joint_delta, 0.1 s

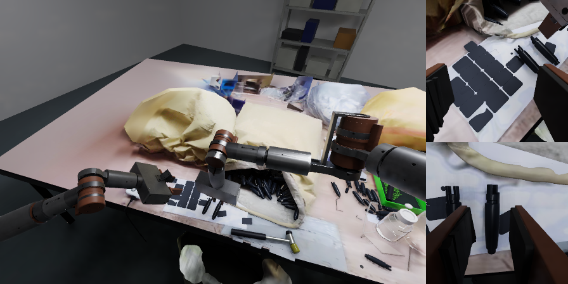R joints -21 96 9 -53 56 84 94, 579 -39 74, 19 -7 -98, -39 -92 -1, 25. L joints -106 -67 142 -117 -18 58 -14, 595 125 142, 39 -63 -67, -85 -52 0, 54. Torso joints 465. Base. Camera 152 -2 751, 74 -2 -67, -1 -100 1

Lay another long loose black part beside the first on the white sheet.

R486522511522482506512498 L500500500500500500500501 B500500502
